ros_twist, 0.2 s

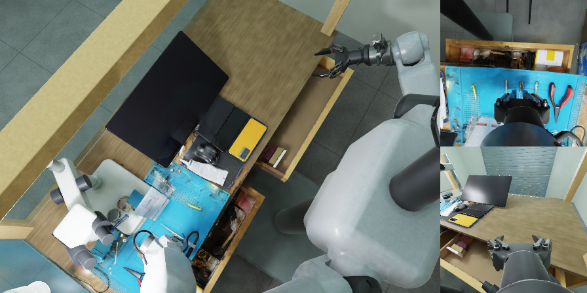R 292 -453 85, 75 31 -58, 37 -93 -1, 89. L 351 379 19, 3 0 -100, -9 100 0, 19. Camera 248 258 1059, 16 -24 -96, -83 -55 0

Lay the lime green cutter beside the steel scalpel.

right_twist: {linear: {x: 0.000, y: 0.000, z: 0.000}, angular: {x: 0.00, y: 0.00, z: 0.00}}
right_gripper: {position: 0.089}
left_twist: {linear: {x: 0.022, y: -0.141, z: 0.095}, angular: {x: 0.00, y: 0.01, z: 0.19}}
left_gripper: {position: 0.028}
